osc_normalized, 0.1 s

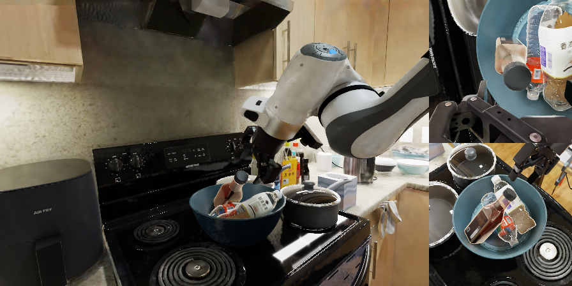R 591 77 234, 66 -14 -74, -72 16 -68, 88. Camera 179 481 392, 81 -57 -14, -58 -81 -4

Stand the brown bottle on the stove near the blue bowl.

[-0.001, 0.002, 0.003, 0.001, 0.007, -0.003, -1.00]
